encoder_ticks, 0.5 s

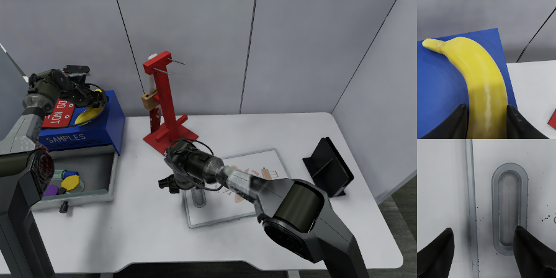R joints 54 130 -105 -8 64 44, 311 65 68, 16 3 -99, 20 -98 0, 48. L joints 12 126 -119 -12 53 20, 573 381 177, 57 -4 -82, -7 -100 0, 33. Camera -11 -10 699, 63 2 -78, 1 -100 -2
2660,3522,851,1959,2781,2550,48,2187,3481,693,1910,2648,2270,33

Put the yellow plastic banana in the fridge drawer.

2660,3522,851,1959,2781,2550,50,2177,3304,889,1998,2614,2110,28
